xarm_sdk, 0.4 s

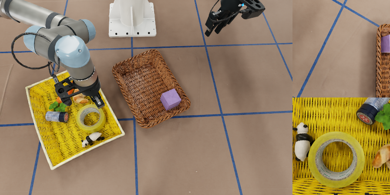R 549 -155 108, 0 0 -100, -88 -48 0, 45. L 335 322 238, 10 -21 -97, 42 -87 24, 56. Camera 872 2 803, -42 5 -90, 7 100 3
right.set_servo_cartesian([549.0, -155.1, 108.2, -179.9, 0.1, -61.3])
right.set_gripper_position(437)
left.set_servo_cartesian([334.6, 322.4, 238.5, 166.4, 0.3, 25.9])
left.set_gripper_position(537)

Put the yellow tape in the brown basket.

right.set_servo_cartesian([542.0, -191.6, 112.7, -179.9, 0.1, -61.0])
right.set_gripper_position(440)
left.set_servo_cartesian([334.6, 322.7, 238.5, 166.4, 0.3, 25.9])
left.set_gripper_position(535)
